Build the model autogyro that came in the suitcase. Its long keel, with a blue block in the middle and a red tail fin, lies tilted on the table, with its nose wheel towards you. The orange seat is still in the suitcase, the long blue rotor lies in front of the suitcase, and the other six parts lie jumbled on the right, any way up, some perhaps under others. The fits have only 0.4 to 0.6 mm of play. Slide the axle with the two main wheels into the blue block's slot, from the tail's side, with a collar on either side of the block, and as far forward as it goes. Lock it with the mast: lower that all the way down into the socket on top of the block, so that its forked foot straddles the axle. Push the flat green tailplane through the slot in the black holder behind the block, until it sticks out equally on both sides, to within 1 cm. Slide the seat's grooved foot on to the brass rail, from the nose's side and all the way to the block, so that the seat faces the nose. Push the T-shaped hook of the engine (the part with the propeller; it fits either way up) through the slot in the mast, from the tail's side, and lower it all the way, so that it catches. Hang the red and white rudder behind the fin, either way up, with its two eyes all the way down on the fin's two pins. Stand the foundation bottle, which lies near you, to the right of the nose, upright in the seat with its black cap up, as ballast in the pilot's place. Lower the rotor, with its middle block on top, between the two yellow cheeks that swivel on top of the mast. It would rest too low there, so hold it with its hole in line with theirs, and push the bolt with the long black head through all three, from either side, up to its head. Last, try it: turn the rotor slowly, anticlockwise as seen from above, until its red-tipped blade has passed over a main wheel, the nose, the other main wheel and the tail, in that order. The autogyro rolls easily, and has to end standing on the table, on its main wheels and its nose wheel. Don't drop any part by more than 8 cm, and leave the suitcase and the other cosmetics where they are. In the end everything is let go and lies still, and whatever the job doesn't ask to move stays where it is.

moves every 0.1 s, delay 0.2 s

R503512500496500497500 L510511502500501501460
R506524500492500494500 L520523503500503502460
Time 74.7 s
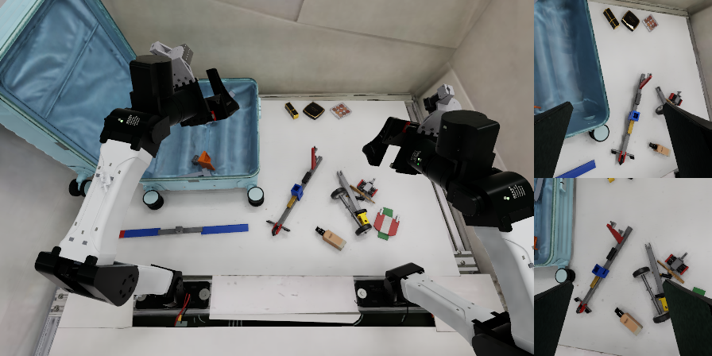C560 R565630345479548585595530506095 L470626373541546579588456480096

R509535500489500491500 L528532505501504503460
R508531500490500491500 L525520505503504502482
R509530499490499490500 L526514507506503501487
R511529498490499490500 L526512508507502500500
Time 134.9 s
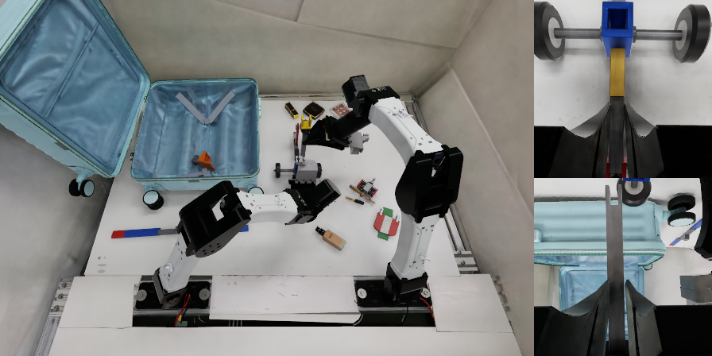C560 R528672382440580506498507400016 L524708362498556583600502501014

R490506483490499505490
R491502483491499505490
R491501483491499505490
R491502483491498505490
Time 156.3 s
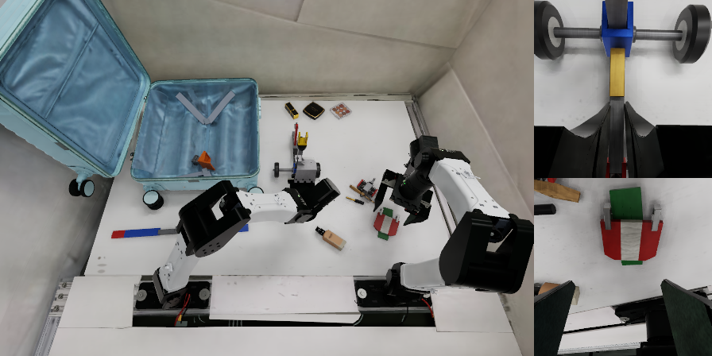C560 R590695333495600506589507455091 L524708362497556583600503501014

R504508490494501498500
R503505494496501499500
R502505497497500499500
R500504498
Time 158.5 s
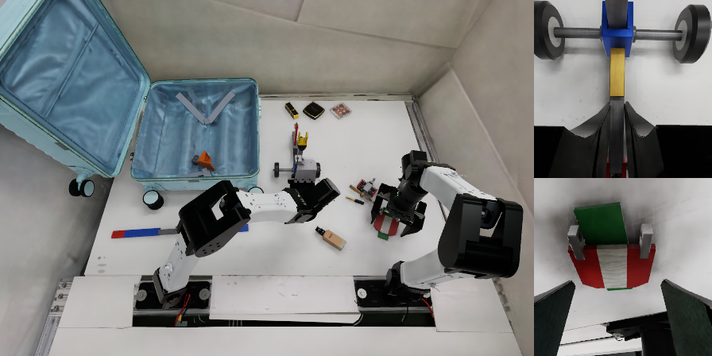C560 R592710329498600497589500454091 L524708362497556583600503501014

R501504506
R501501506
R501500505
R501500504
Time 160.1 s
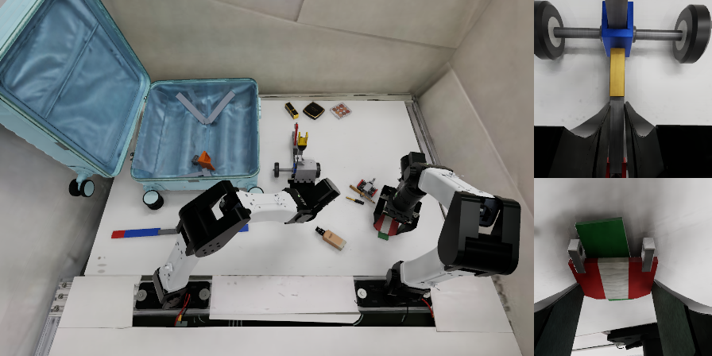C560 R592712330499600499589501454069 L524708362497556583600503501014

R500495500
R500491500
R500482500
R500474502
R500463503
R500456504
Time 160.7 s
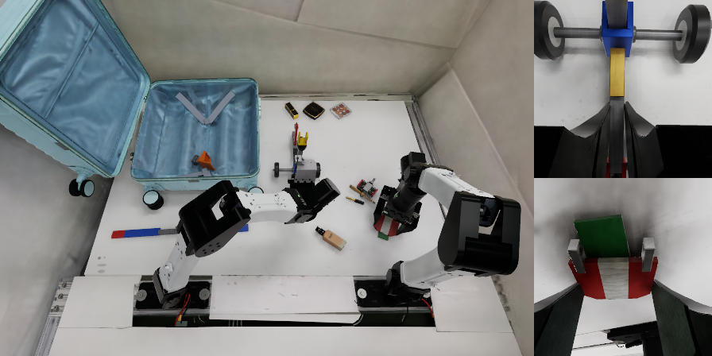C560 R592711330499600498588500453069 L524708362497556583600503501014

R500465501
R500476497
R499488494
R499491495
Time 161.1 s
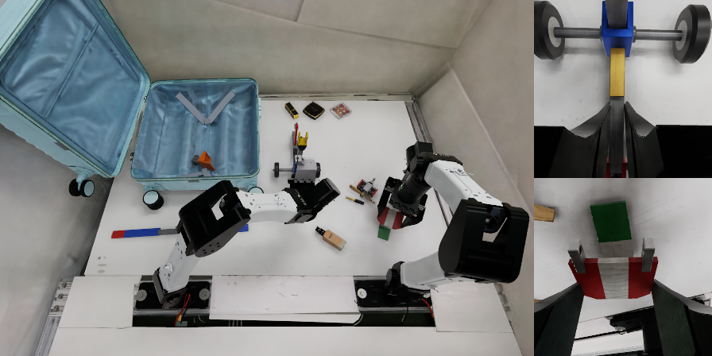C560 R593702332499600501588501453069 L524708362497556583600503501014

R500491499
R500491500
R500492502
R500494503
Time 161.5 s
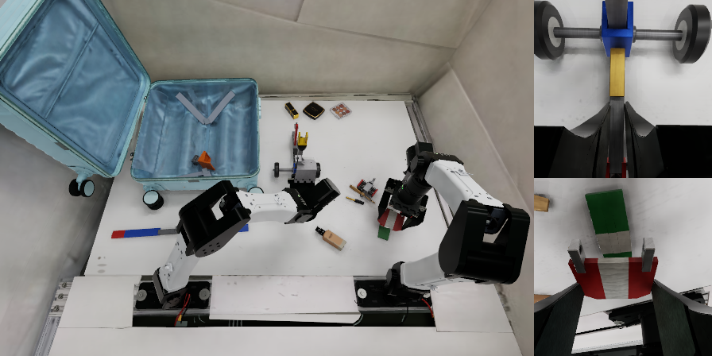C560 R592701330499600498588500453069 L524708362497556583600503501014

R501497502
R500499501
hold
hold
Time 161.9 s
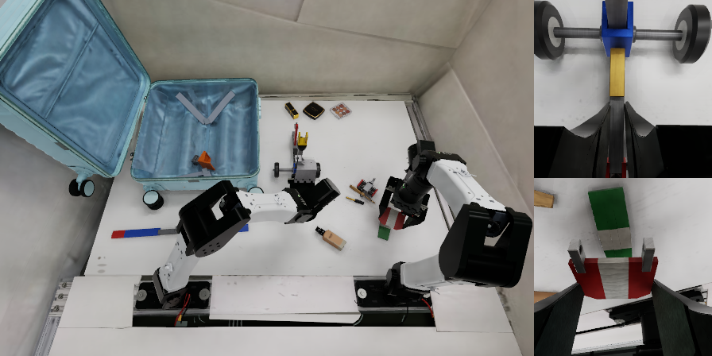C560 R592700330499600500588501453069 L524708362497556583600503501014

hold
R498500515506494502490 L497500500500506500490
R496499530512489504490 L493501500500512500490
R494497543518484505490 L490501500500518500490
R492496551522480506490 L487501499500523501490
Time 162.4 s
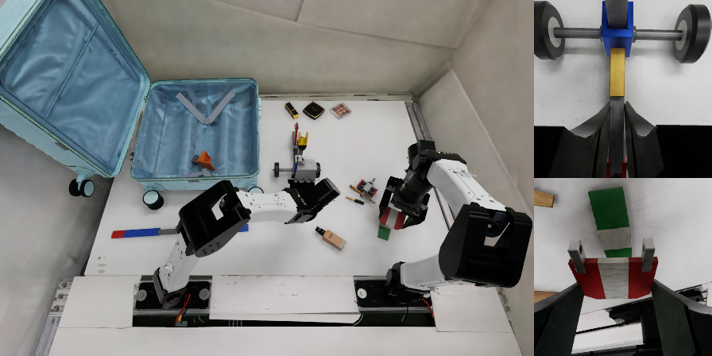C560 R593699332499600501589501455069 L524708362500555583600502499014

R489496554523478506490 L487500499500525502490
R488495555523476506490 L487500500501526502490
R486493556523475505490 L491500499501520502490
R486491557524475504490 L495500498501514502490
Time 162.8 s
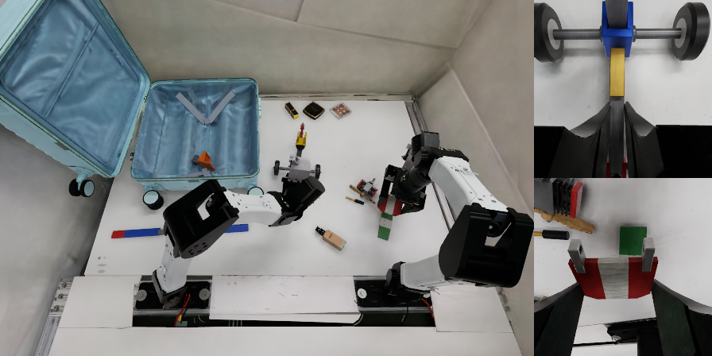C560 R592697342495598518594511467069 L521708363514555582599500483014

R485489556525475503490 L498500497501508502490
R484486556525475502490 L498500496500506502490
R484485557525474501490 L498500495500505502490
R483485558526474501490 L498500495500504501490
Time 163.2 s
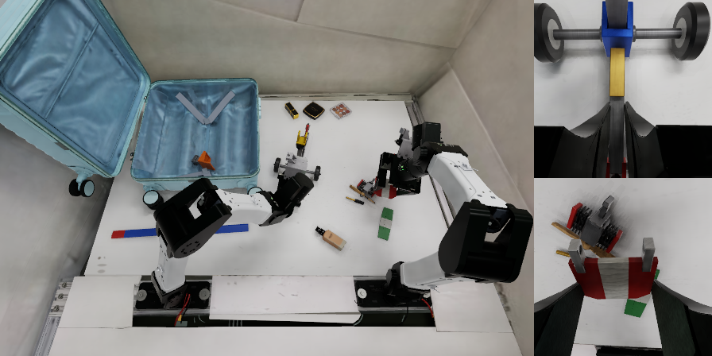C560 R590694355488593535598517488069 L519708364522555580596501473014

R482487559526473501490 L498500495500504501490
R481489558525473500490 L497500496
R480490560525472499490 L497500498
R478491561526471499490 L498500499
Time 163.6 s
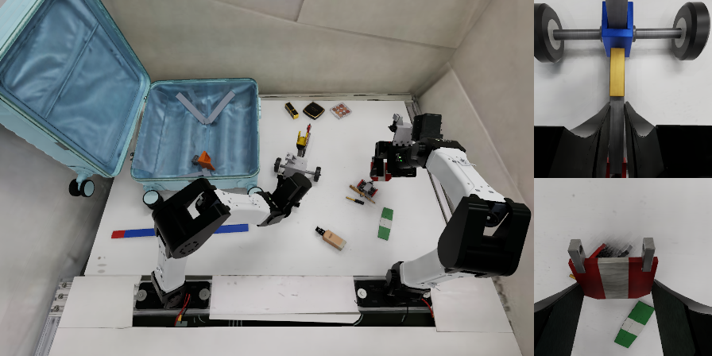C560 R588690368480585549598517510069 L519708363525555580595501470014

R478492561526471498490 L498500499
R477492560527471498490 L498500499
R476491558527472497490 L498500499
R475489556528472497490
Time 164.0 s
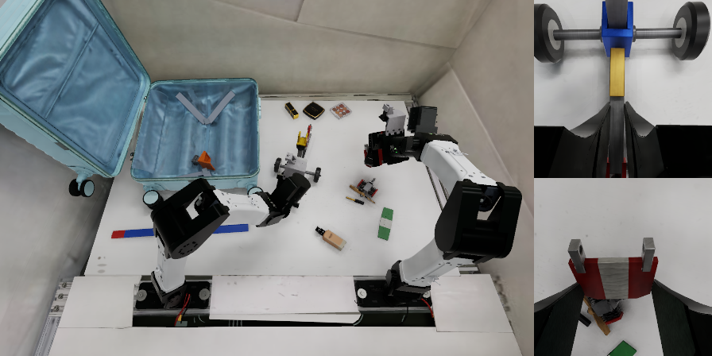C560 R585690381471576558594511533069 L519708363525555580595501469014

R474488554529472496490 L498501499
R474488553529472496490 L498500499
R473488551530472496490
R472488549530472496490
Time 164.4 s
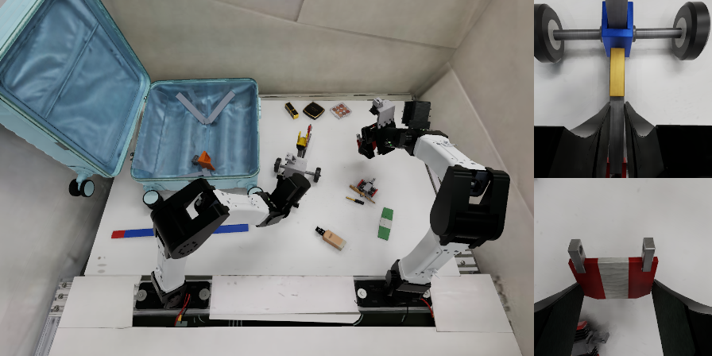C560 R581689394461566564585500552069 L519708363525555580595502469014

R472487546530473495490
R471486544531473495490
R470486542531474494490
R470486539531474494490
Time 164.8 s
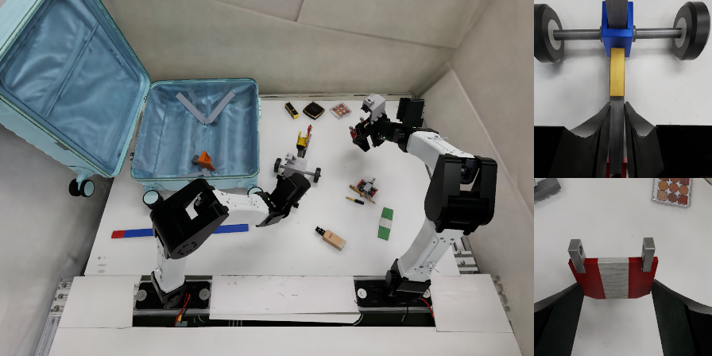C560 R576689407449554567571482568069 L519708363525556579595502468014

R469487536531474494490
R469487533532475494490
R469487530532475494490
R469488527532476493490
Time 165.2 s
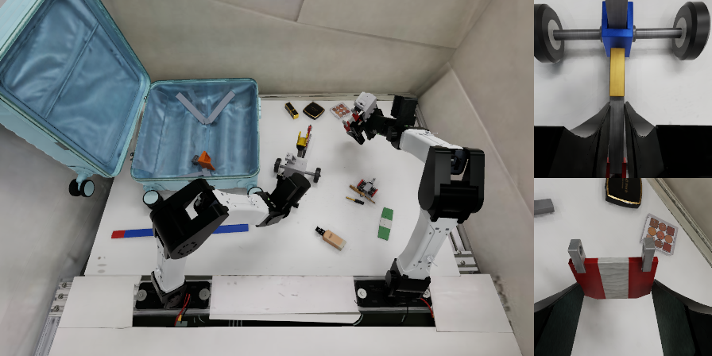C560 R572689416441544568559466573069 L519708363525556579595502468014

R468487525533476493490
R468487523533476493490
R468488519533476493490
R468490516533477493490
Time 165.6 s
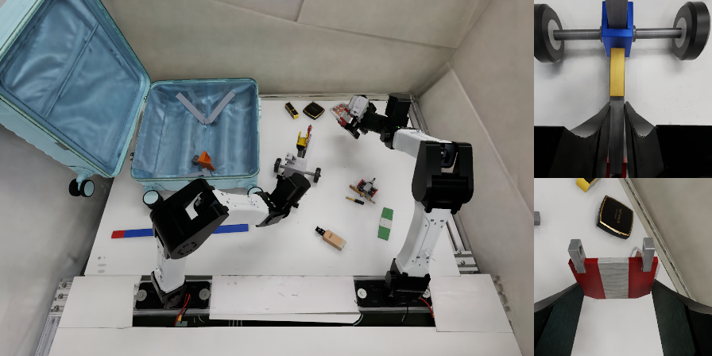C560 R566688424431531565541443571069 L519708363525556579595502468014

R468491512533478493490
R468492510533478493490
R468492507533478493490
R469493505533478493490
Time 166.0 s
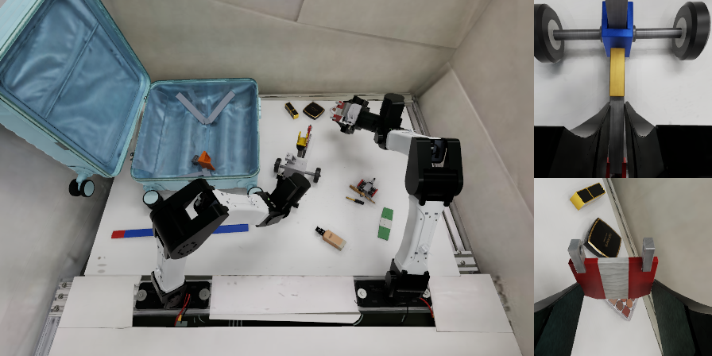C560 R562688429424523561528427563069 L519708363525556579595502468014

R469495501534479493490
R469497498534480493490
R469499494533480493490
R469500492533480493490
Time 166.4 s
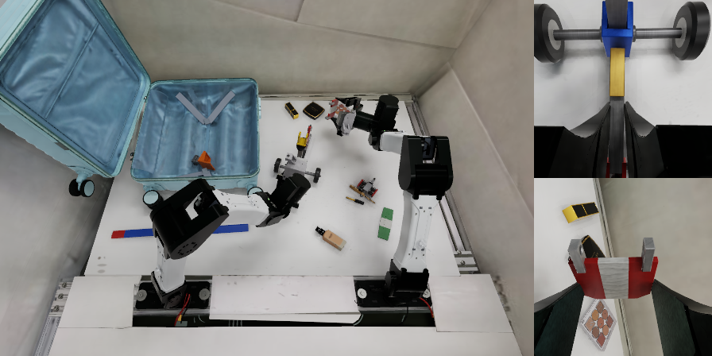C560 R556688432416513553515412546069 L519708363525556579595502469014

R470499489532482494490
R471500486529483495490
R475502485523486496490
R477501485518489497490
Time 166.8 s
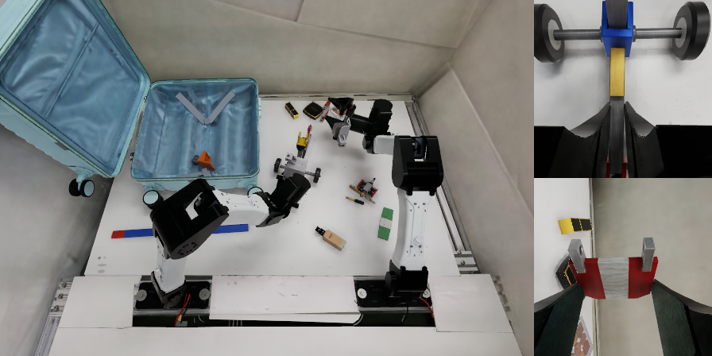C560 R550689432410506543504402521069 L519708363525556579595502469014

R479501486514491498490
R481503486511493498490
R481507485508493499490
R482511484507494499490
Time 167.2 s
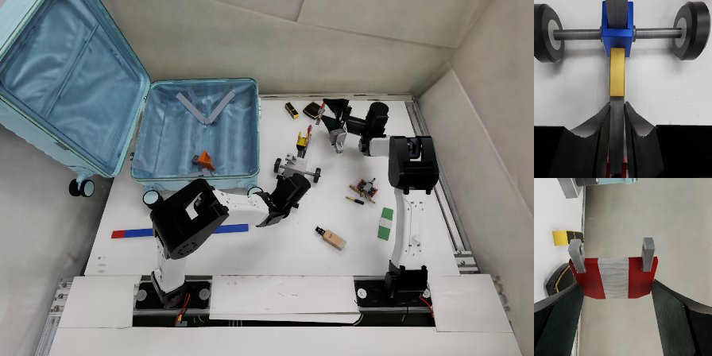C560 R546687430408502538501400509069 L519708363525556579595502469014

R483513483506494499490
R485515484505494499490
R487514486503495499490
R489513488503495499490
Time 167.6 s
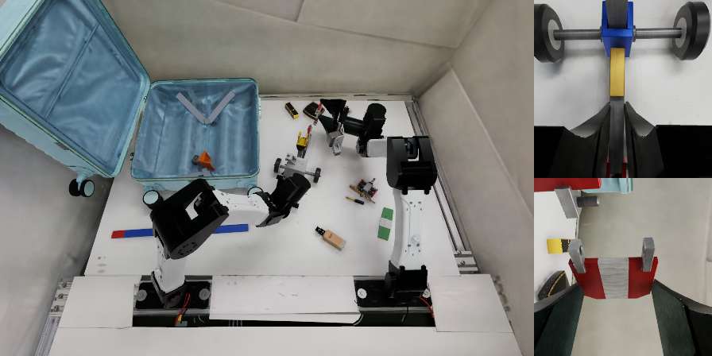C560 R544686429407501537501400505069 L519708363525556579595502469014

R490515489501496499490
R491514489501496499490
R491514489501496499490
R491514489501496499490
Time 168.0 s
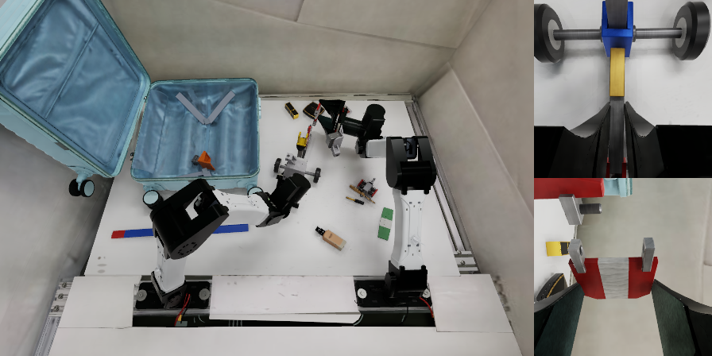C560 R543686428407501536500400503069 L519708363525556579595502469014

R491513490501496499490
R494509494501497500490
R498506497
R501502499
